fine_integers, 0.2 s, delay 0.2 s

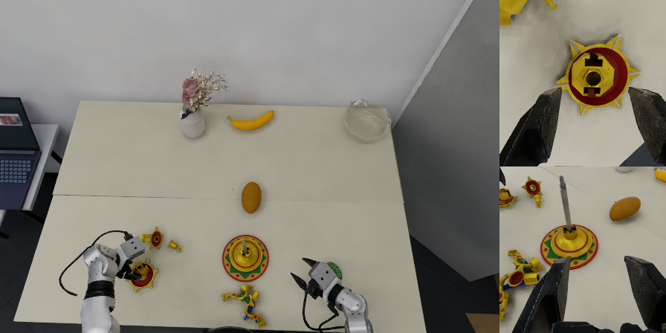R 260 -154 156, 59 70 -41, 76 -65 0, 44. L 265 322 59, 2 -25 -97, -76 -64 15, 55. Camera 72 -42 1107, 46 3 -89, 3 -100 -2
26033,-15386,15593,-20990,-9744,-13547,4365,26463,32179,5858,26537,-12116,1818,5519

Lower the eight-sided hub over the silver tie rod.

26022,-15369,15593,-20967,-9755,-13545,4400,26841,31408,3488,26216,-12584,2566,5624
